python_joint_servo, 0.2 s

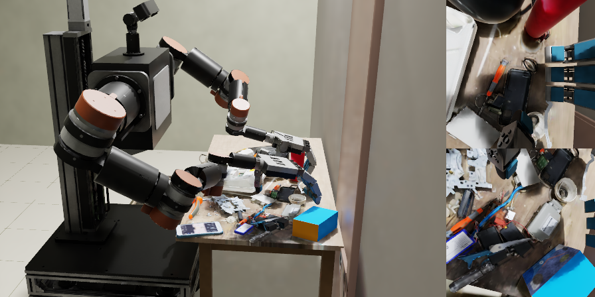R joints 148 -101 -8 60 -20 -51 -80, 481 -10 81, -20 3 -98, -96 17 20, 140, tips -101 -35 149, -162 -198 129, -135 -219 124, -105 -236 123. L joints -146 -95 -161 -70 -163 -82 65, 543 154 76, -14 -8 -99, 84 52 -16, 36, tips -101 64 136, -98 114 134, -72 129 133, -42 139 125. Camera 477 -1714 864, -10 93 -34, 99 10 0
right.servo_j([2.581, -1.763, -0.134, 1.052, -0.357, -0.889, -1.396])
right.gripper.move(0.140)
right.move_thumb(-0.101, -0.035, 0.149)
right.move_index(-0.162, -0.198, 0.129)
right.move_middle(-0.135, -0.219, 0.124)
right.move_ring(-0.105, -0.236, 0.123)
left.servo_j([-2.554, -1.656, -2.804, -1.221, -2.851, -1.428, 1.134])
left.gripper.move(0.036)
left.move_thumb(-0.101, 0.064, 0.136)
left.move_index(-0.098, 0.114, 0.134)
left.move_middle(-0.072, 0.129, 0.133)
left.move_ring(-0.042, 0.139, 0.125)

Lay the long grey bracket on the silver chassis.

right.servo_j([2.562, -1.746, -0.122, 1.129, -0.361, -0.955, -1.426])
right.gripper.move(0.141)
right.move_index(-0.162, -0.197, 0.129)
right.move_middle(-0.135, -0.220, 0.124)
right.move_ring(-0.105, -0.237, 0.123)
left.servo_j([-2.556, -1.656, -2.791, -1.264, -2.853, -1.460, 1.127])
left.gripper.move(0.040)
left.move_thumb(-0.102, 0.065, 0.136)
left.move_middle(-0.071, 0.129, 0.132)
